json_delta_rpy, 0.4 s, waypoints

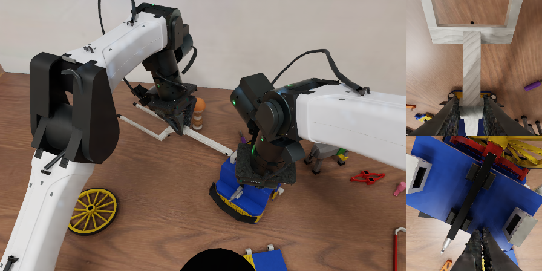R 301 -91 116, 22 0 -98, -4 -100 -1, 0. L 434 82 124, -11 -24 -96, 88 -48 2, 20. Camera -25 2 567, 70 4 -71, 9 -100 3

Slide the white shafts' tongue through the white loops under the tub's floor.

{"right": {"position": {"x": -6.4, "y": -5.5, "z": -16.9}, "rotation": {"roll": -1.5, "pitch": 3.0, "yaw": -0.3}}, "left": {"position": {"x": -0.8, "y": 0.9, "z": -5.6}, "rotation": {"roll": 0.8, "pitch": 1.2, "yaw": 0.5}, "grip": 0.05}}
